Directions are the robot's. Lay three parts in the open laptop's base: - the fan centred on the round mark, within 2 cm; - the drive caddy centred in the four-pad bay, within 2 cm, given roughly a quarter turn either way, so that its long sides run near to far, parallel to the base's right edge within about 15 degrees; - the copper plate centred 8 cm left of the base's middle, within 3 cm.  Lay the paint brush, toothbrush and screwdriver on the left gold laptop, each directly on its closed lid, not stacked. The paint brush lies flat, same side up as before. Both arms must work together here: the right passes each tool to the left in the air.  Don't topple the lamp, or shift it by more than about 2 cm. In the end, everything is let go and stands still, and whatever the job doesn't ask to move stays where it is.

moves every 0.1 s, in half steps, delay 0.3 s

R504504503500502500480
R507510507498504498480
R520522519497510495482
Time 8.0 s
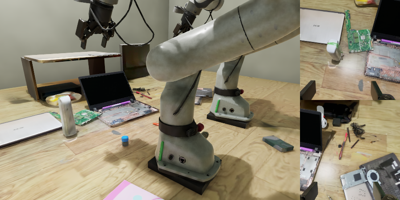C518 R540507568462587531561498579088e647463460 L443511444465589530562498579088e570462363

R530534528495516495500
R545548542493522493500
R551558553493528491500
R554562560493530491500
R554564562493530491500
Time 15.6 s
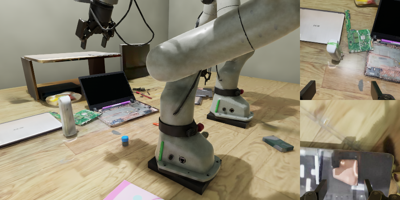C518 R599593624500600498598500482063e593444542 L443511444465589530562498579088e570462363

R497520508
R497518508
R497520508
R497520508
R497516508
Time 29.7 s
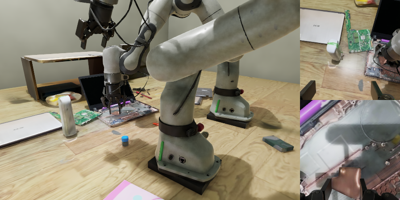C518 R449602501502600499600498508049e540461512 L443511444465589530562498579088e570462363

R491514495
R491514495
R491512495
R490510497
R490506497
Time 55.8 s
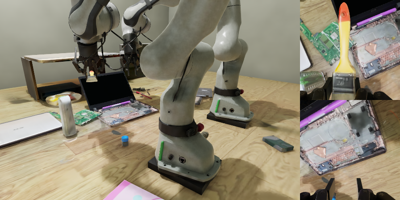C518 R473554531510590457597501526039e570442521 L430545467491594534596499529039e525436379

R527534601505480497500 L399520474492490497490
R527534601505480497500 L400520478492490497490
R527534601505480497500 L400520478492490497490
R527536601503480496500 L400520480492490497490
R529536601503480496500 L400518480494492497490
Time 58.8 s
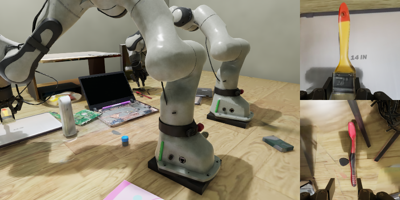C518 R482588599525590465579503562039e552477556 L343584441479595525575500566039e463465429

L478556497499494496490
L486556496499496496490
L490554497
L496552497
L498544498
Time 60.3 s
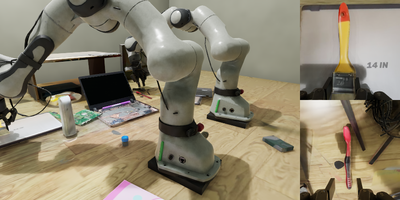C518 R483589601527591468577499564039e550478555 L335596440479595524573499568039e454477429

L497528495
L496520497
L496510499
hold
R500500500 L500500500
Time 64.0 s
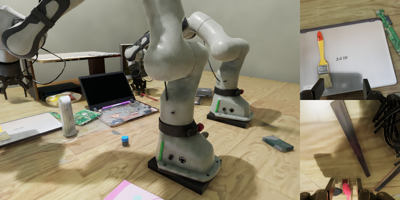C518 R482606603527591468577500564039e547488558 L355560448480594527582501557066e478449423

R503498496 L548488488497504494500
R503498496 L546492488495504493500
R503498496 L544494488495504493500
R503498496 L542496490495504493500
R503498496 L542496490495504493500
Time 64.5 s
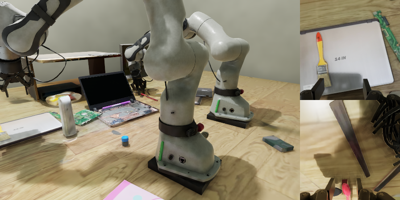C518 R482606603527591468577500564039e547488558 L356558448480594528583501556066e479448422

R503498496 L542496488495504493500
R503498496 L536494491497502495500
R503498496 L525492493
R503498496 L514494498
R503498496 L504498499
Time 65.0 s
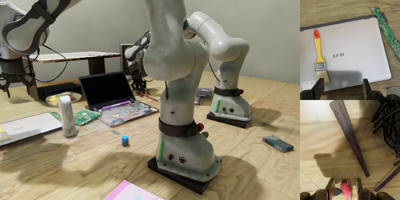C518 R482606603527591468577500564039e547488558 L359558448482595526584500555066e481447421

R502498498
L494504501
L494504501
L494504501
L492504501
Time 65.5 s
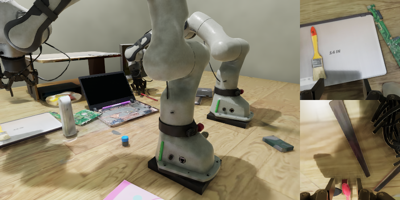C518 R482606603527591468577500564039e547488558 L363557447483595526584500555066e483445420

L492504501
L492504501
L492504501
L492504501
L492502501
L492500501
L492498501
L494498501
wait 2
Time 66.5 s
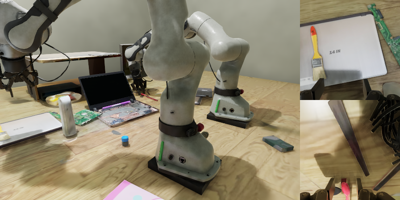C518 R482606603527591468577499564039e547488558 L362558447484595526584500555066e483445420

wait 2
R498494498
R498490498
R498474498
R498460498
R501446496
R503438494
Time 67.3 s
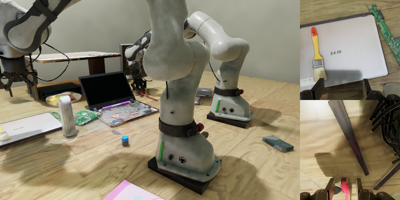C518 R483605603527591468577499564039e547487558 L362557447483595525584500555066e482446421

R513446480500502502506
R521456466498502502506
R537472449498502502506
R545486436
R550496426
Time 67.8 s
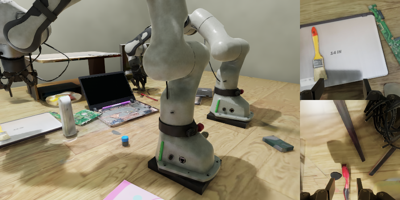C518 R483596602528591468577499564042e549481556 L362557447483595525584500555066e482446420

R555500421499506504500
R548508426499506504500
R541514435499508504500
R525528453501508506500
R512536469501508506500
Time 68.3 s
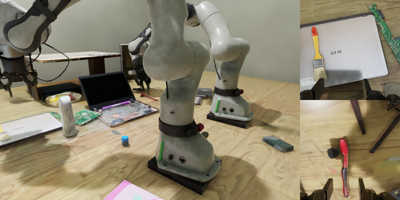C518 R493594592530590468575498566045e554470552 L362557447483595525584500555066e482446420

R500530484499508506500
R491530493499508506500
R484528500499508506500
R481524504501508506500
R479528503499508506500
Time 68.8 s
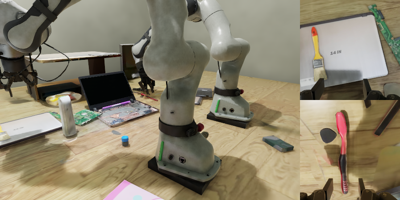C518 R499598584530590468575498566045e557464549 L362558447483595525584500555066e482446420

R479530503499508506500
R481528504499508506500
R479528505499508506500
R479528505499508504500
R479526505501506504500
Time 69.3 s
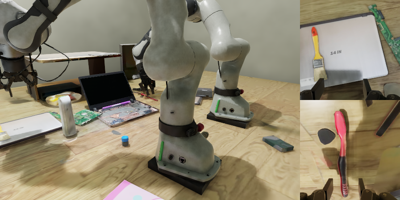C518 R500600584530590468576498565045e556465550 L362558447483595525584500555066e482446420

R479526505501506504500
R479524507501506504500
R479522507501506504500
R479520507501506504500
R479518507501506504500
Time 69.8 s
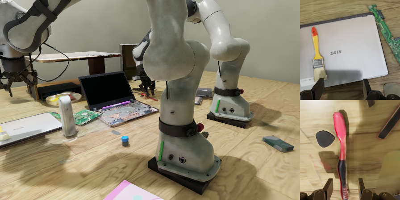C518 R500603584530590468576499565045e556466550 L362558447483595525584500555066e482446420

R481516507501506504500
R481516507501506504500
R483514506499506504500
R487510506
R491504507
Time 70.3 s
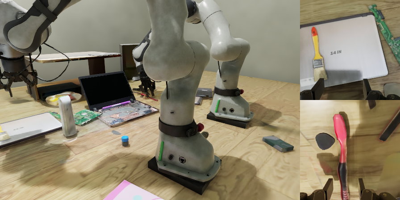C518 R499604584529590468576499565045e556467551 L362558447483595525584500555066e482446420

R493500505
R495498503
hold
hold
R503498496
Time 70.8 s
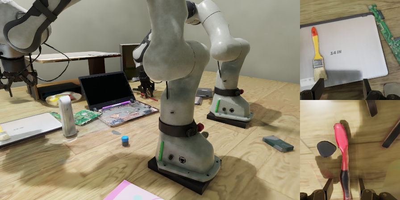C518 R497606585526591467578500563045e555468552 L362558447483595525584500555066e482446420

R503498496
R503498496
R502498498
R504498499
R504498499
hold
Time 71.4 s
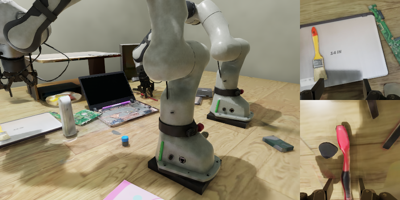C518 R497606585526591467578500563045e555468552 L362558447483595525584500555066e482446420

hold
hold
hold
R500498500500500500460
R500498500500500500460
R500498500500500500460
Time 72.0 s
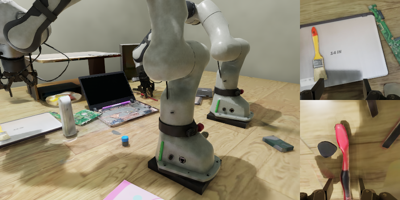C518 R497606584527590467578500563045e555468551 L362558447483595525584500555066e482446420

R500498500500500500473
R500498500500500500487
R500498500500500500489
R500498500500500500489
R500498500500500500489
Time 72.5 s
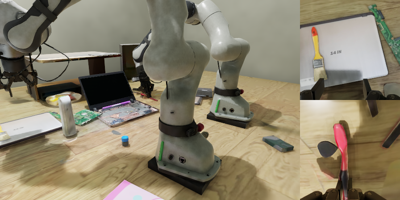C518 R497606584527590467578500563011e555468551 L362558447483595525584500555066e482446420

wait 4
R500496500
R500492500
R500480500
R500468500
R500450500
R500438500
R500436498
R502440498
R503456496
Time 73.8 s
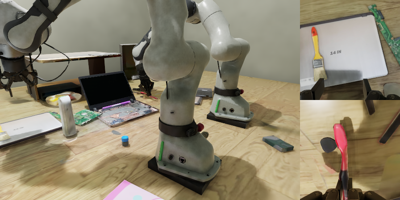C518 R497601585527590466578500563011e556466550 L362557447483595526584500555066e482445420

R503472494
R505488493
R505496493
R505502493
R505502493
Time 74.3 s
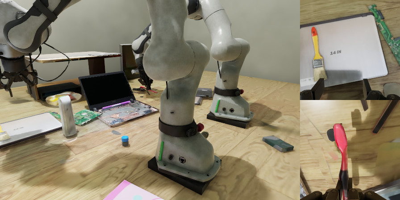C518 R497591585527590467578500562011e558462548 L362557447483595526584500555066e482445420

R505502493
R505502493
R505502493
R503500494
hold
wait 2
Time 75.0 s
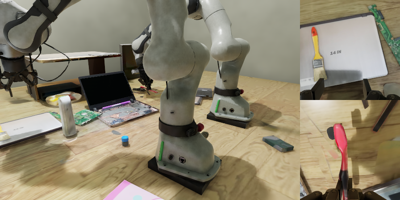C518 R497591585527590466578500563011e558461547 L362557447483595526584500555066e482445420

hold
R499502504
R499504504
R499504504
R500502502
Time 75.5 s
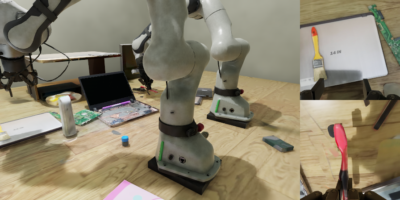C518 R497590584527590467578500563011e558461547 L362557447483595526584500555066e482445420

hold
hold
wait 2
R503496496 L506496501500502500485
R505492495 L512492502500502500485
R510476483500504500490 L530480504500504498486
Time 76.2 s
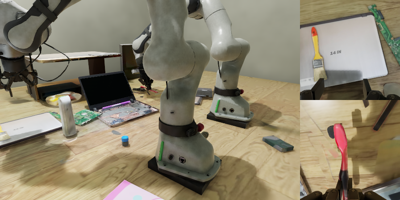C518 R497591584527590467578500563011e559461547 L362557447483595526584500555066e483445420

R514462472500508500490 L548470506500506498500
R508450455502512500490 L567456509500508500500
R504444440502514498490 L582448509498512500500
R492446428502518498490 L590442506496512499500
R481452421503518496490 L594440503496510499500
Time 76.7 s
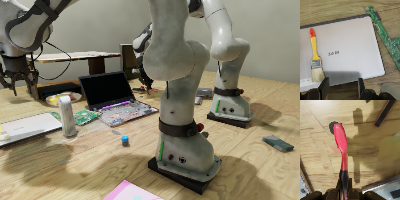C518 R498589582526590466578501562011e560459546 L364555448483595527584499553050e485444418

R475458420503518496490 L596448503496508497500
R471462419505518497490 L596454505496508497500
R469464419505518497490 L598468507496508497500
R468464421505518497490 L599476512496508497500
R468462421505520497490 L601484518496508497500
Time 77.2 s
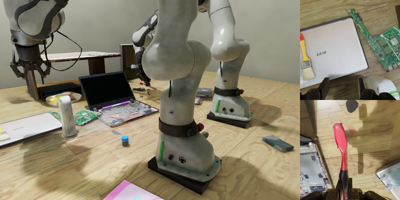C518 R494580569522590463583502555011e564452539 L378546452485594529589500546050e497437409

R468462423505520497490 L600488520494506497500
R468462423505520497490 L598488519494506499500
R468462423503518496490 L596488519496506501500
R466462423503518496490 L594488519496506501500
R466462423503518496490 L592488519496506501500
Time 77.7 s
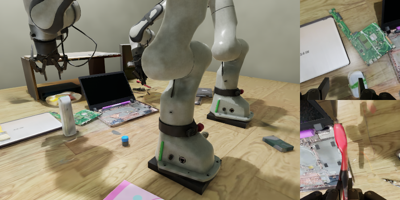C518 R488573554519590461588502547011e565447532 L396542456489595530592498539050e508434398

R466462423504518499490 L592488519496506501500
R466462423504520499490 L590486518496506501500
R466460421504520499490 L590486518496506501500
R466460421503520496490 L591486516496506501500
R466460421503518496490 L591488516496506501500
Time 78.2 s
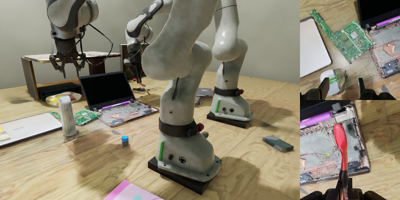C518 R481567540516590460592501539011e566444526 L413541462491595531595498532050e518434390

R466460423502518498490 L593488515496506501500
R464462422502518498490 L593486515496508501500
R464462422502520498490 L593486515496508501500
R464460422502520498490 L593484515496506501500
R466460423502518498490 L591484514496506501500
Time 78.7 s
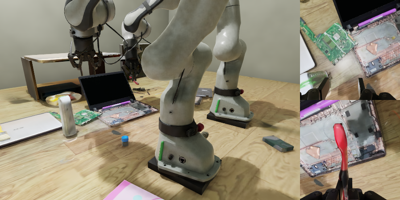C518 R474560525512590458595501530011e568442520 L430540468493595532597498525050e527435382

R466458423502518498490 L591484514496506501500
R466456421502518498490 L591484514496506501500
R470458427502518498490 L591480514496506501500
R471460431502518498490 L591478514496506501500
R477466450500514498490 L583482513
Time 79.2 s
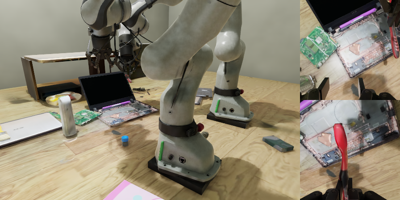C518 R468554510509590458598501521011e570440515 L447538474495594532598499518050e535439375

R481474463500512498490 L573486514496504499500
R485482480500510498490 L553504513
R487486488500508498490 L537518513
R489490492500506498490 L520532515
R489490492 L510536517
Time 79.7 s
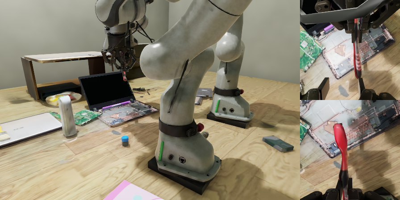C518 R465548500506591458599500515011e571439511 L462537478496595532599500511050e540442368

R489490492 L504532519
R489490492 L499530520500494498500
R491490493 L497524520498494498500
R491490495 L497522520498494498500
R494494499 L500516518499494496500
